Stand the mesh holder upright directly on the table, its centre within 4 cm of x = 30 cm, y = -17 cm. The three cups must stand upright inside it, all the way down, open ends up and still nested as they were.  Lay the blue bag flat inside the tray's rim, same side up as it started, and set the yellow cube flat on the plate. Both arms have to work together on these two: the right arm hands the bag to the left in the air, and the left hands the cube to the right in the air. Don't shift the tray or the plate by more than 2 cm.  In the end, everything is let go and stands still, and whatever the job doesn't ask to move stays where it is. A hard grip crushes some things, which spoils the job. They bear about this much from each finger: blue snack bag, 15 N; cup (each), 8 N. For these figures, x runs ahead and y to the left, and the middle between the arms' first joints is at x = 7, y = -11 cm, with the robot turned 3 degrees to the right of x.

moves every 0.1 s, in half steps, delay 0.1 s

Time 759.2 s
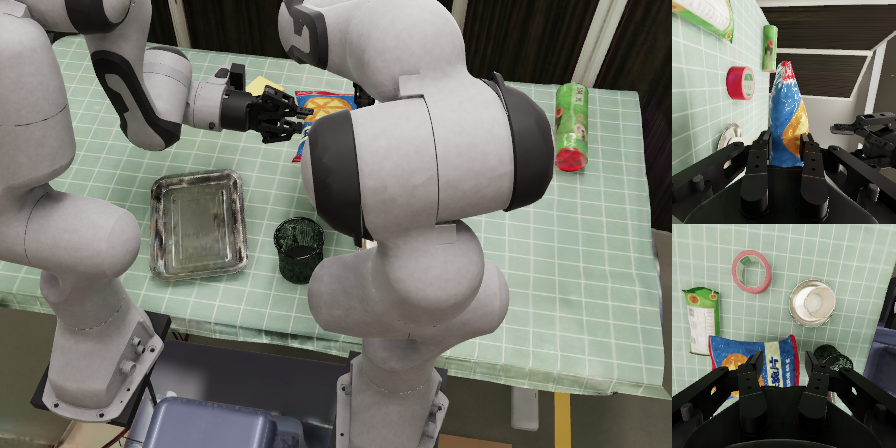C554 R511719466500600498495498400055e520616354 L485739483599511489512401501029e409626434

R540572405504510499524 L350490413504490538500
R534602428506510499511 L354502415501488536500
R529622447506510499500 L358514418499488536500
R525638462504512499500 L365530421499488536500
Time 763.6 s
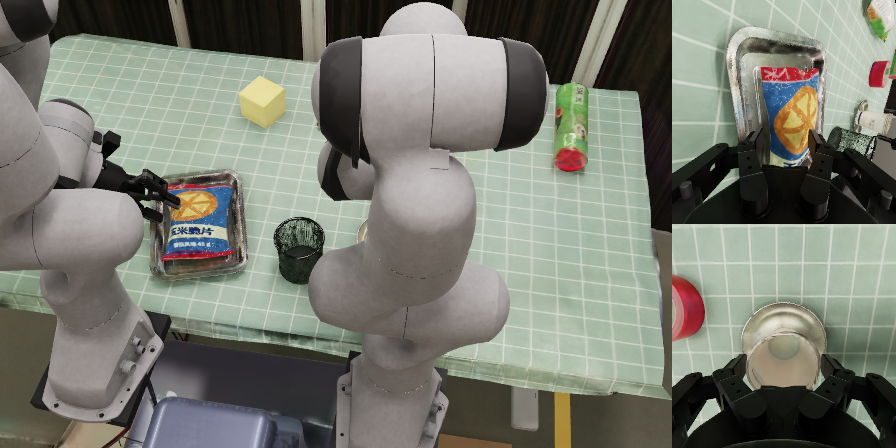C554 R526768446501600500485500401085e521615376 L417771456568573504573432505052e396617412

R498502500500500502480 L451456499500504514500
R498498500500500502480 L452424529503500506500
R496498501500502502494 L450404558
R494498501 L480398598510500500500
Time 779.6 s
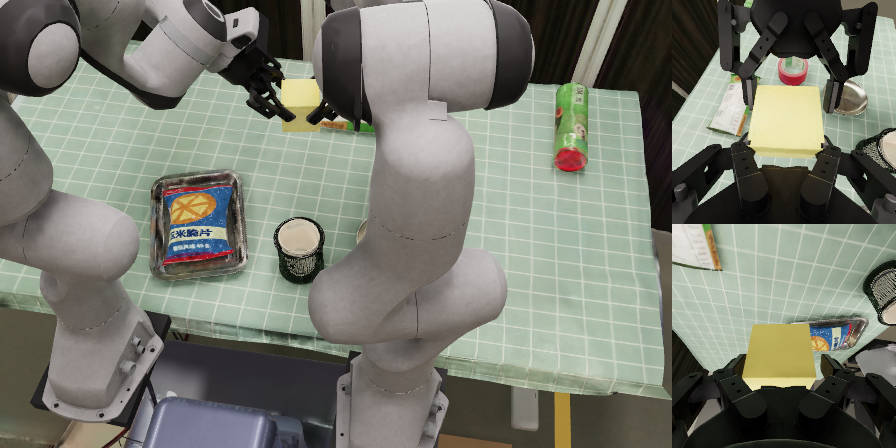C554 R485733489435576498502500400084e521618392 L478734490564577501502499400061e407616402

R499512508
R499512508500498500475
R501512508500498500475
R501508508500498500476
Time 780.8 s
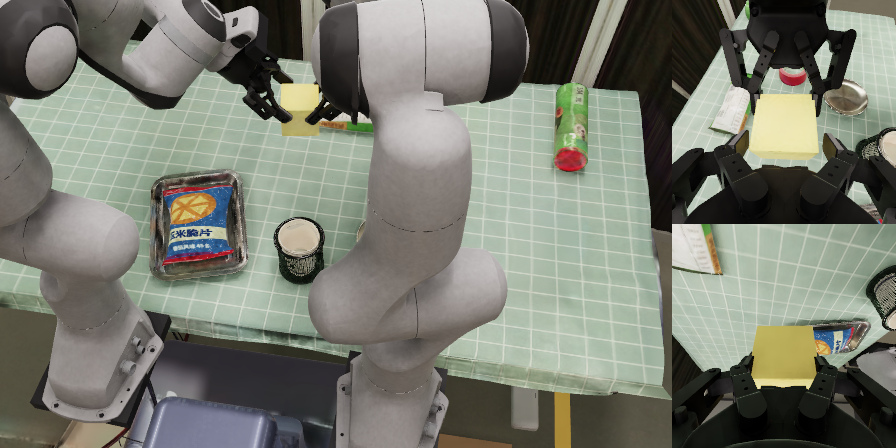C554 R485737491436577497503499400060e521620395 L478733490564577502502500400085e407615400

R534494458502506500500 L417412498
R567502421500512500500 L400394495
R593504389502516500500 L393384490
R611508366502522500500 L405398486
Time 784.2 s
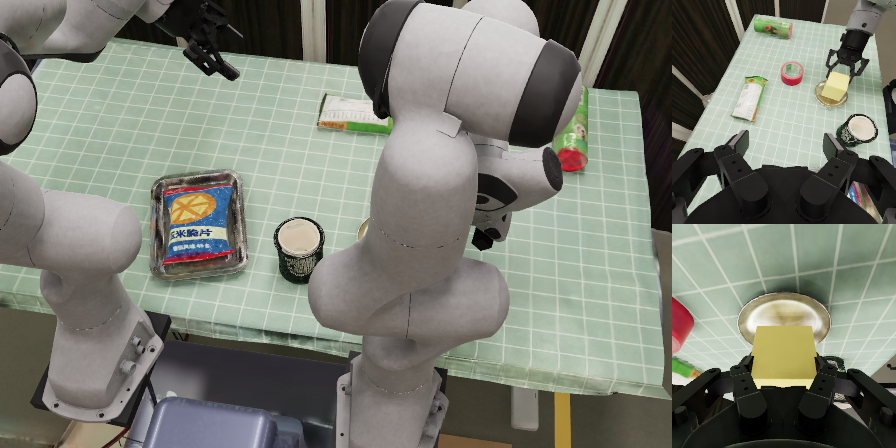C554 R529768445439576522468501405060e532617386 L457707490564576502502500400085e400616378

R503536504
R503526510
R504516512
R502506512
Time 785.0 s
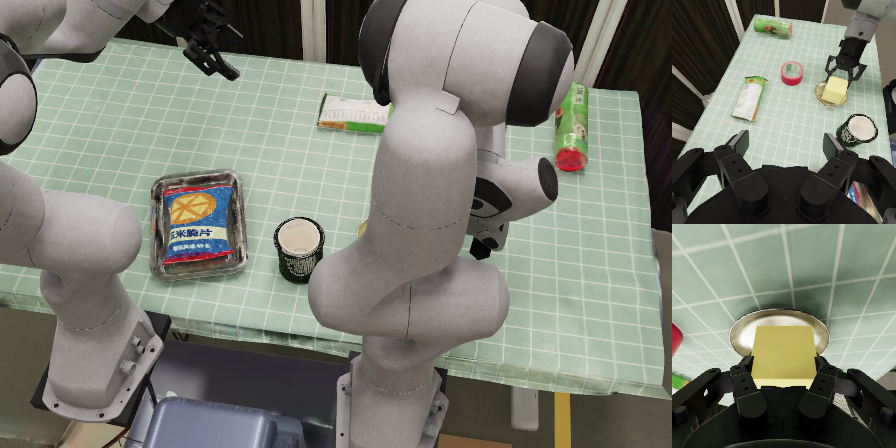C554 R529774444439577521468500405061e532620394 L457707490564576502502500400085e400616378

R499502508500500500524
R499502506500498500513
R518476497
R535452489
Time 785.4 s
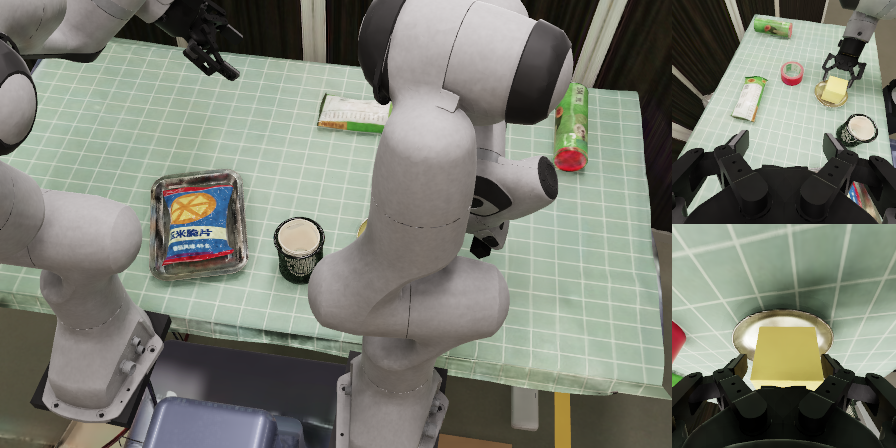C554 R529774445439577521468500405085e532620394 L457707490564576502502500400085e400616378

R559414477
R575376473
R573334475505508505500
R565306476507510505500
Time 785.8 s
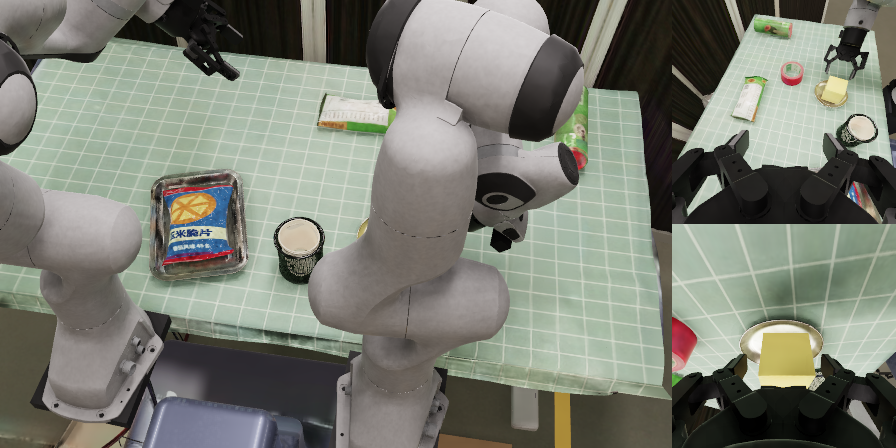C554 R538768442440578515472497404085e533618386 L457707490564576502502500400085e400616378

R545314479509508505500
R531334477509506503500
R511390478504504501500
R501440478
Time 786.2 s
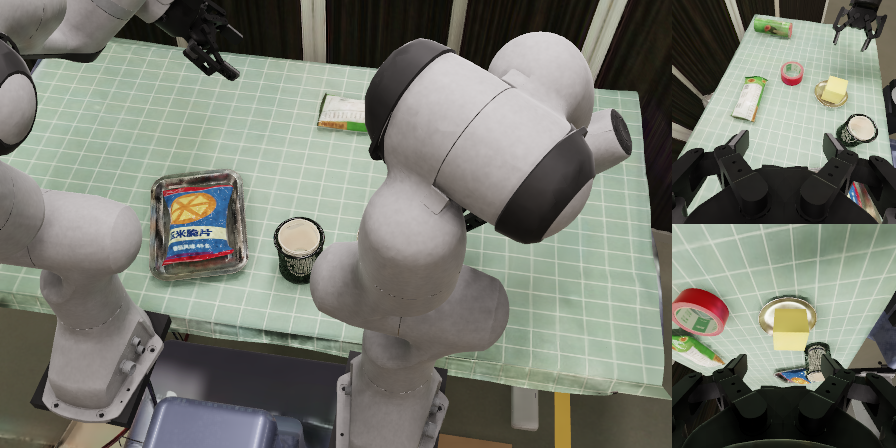C554 R547746442438576519470499405085e531615362 L457707490564576502502500400085e400616378

R494476477
R492494475
R492498475494500499500
R494496475494500499500
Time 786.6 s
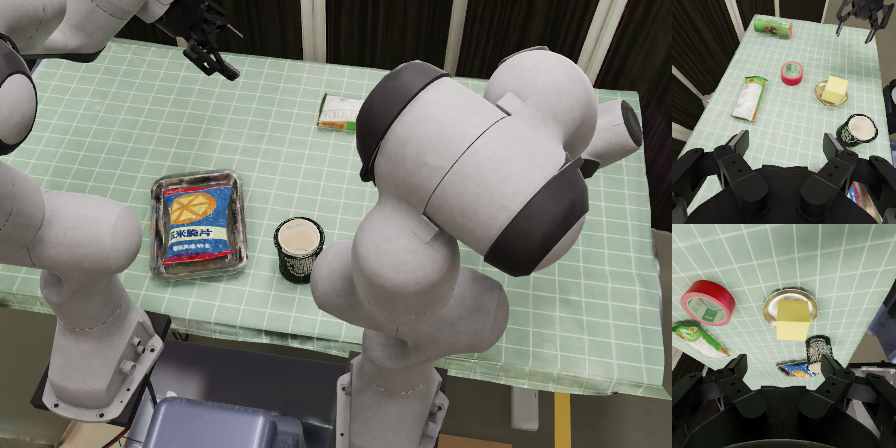C554 R548739441438576521469501405085e529616354 L457707490564576502502500400085e400616378

R495494479
R496492486
R497490492
R497490496
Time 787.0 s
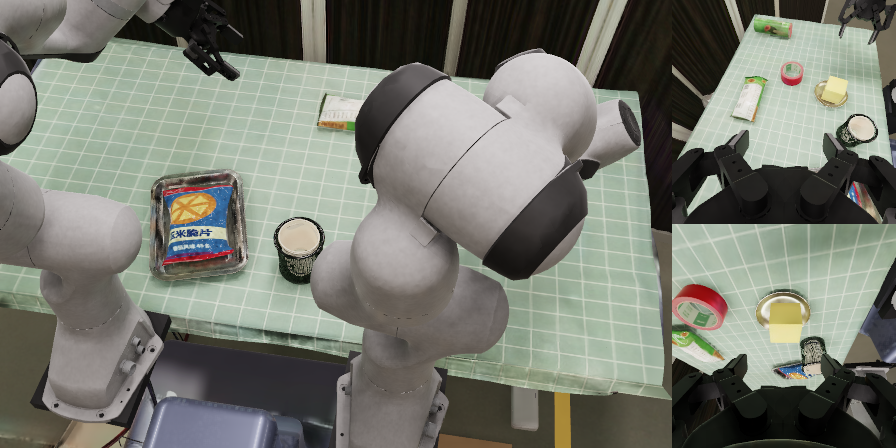C554 R547740439438577518469498405085e528616354 L457707490564576502502500400085e400616378

R498492498
hold
hold
hold
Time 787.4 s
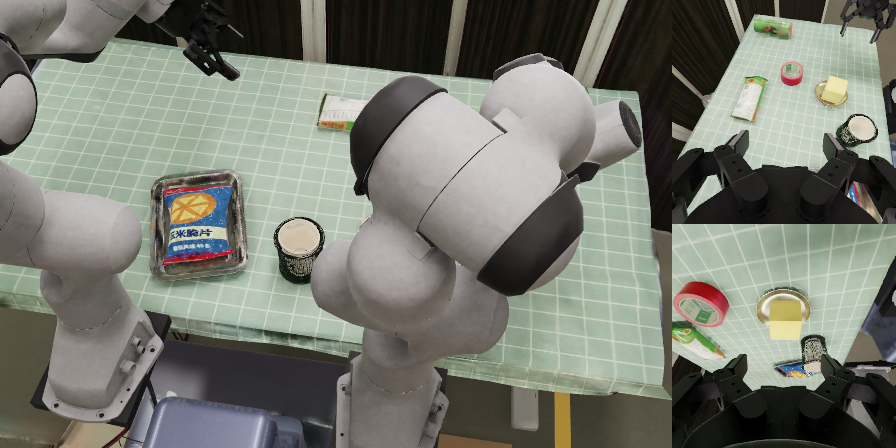C554 R547738439439576520468500405085e527617350 L457707490564576502502500400085e400616378

R502504502
R502504502
R502504502
R502504502
R502504502
R502504502
R502504502
R502504502
R502504502
R502504502
R502504502
R502504502
R502502502
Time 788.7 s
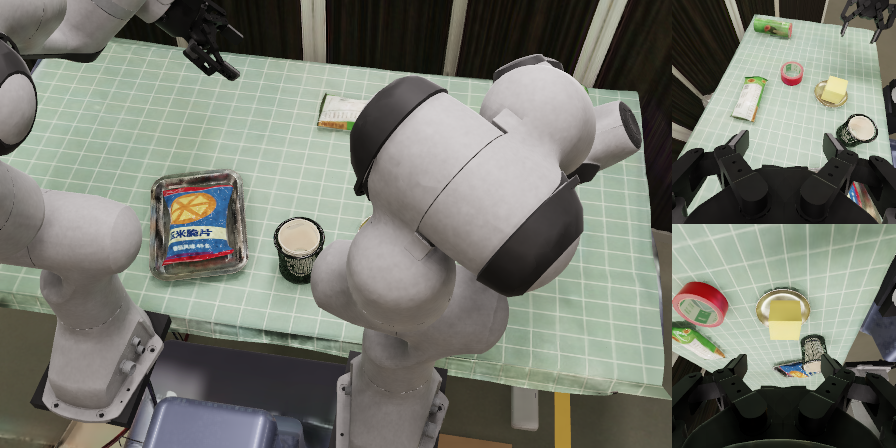C554 R547738438439576520468499405085e527617350 L457707490564576502502500400085e400616378

R503502504
R503500504
R503500504
hold
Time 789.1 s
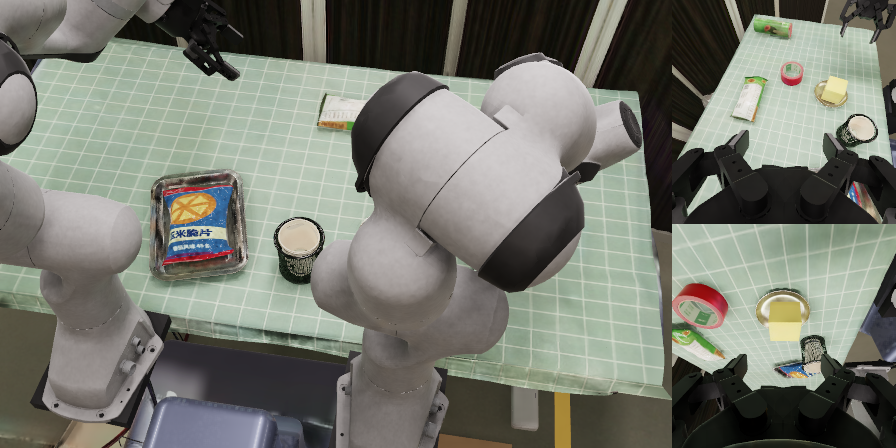C554 R547739438439577520468499405085e527617351 L457707490564576502502500400085e400616378

done
